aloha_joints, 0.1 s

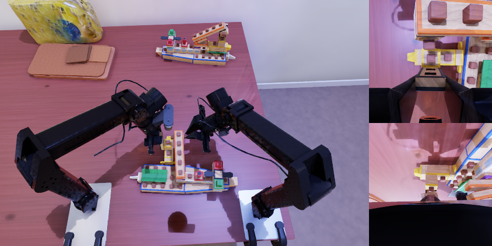R joints 31 86 61 -41 -40 125, 224 -38 130, -7 70 -71, -100 -9 1, 13. L joints -43 92 73 -60 12 43, 214 62 122, 1 -26 -97, -100 -7 1, 31. Camera -110 -43 851, 47 2 -88, 4 -100 0
[-0.758, 1.609, 1.274, -1.054, 0.208, 0.743, 0.35, 0.540, 1.508, 1.064, -0.721, -0.691, 2.176, 0.15]

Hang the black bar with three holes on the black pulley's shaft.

[-0.776, 1.624, 1.286, -1.034, 0.202, 0.707, 0.00, 0.540, 1.507, 1.064, -0.721, -0.693, 2.175, 0.00]
